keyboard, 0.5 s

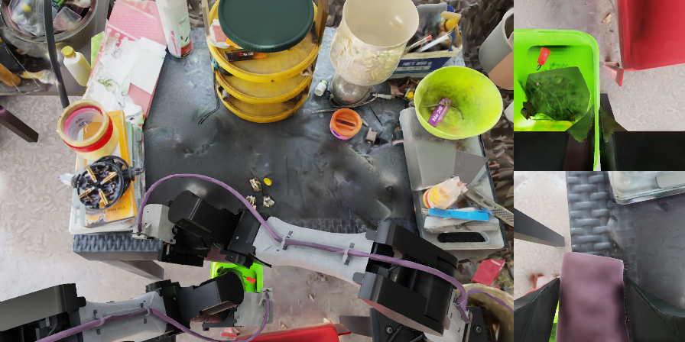R -152 782 139, -73 68 7, 7 -2 100, 62. L -47 872 2, 55 83 -4, 1 -5 -100, 1. Camera 815, 1 94 35, 100 -1 0

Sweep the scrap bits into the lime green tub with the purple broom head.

R> d25 r13 w24 k1 l2 x39 L> x1
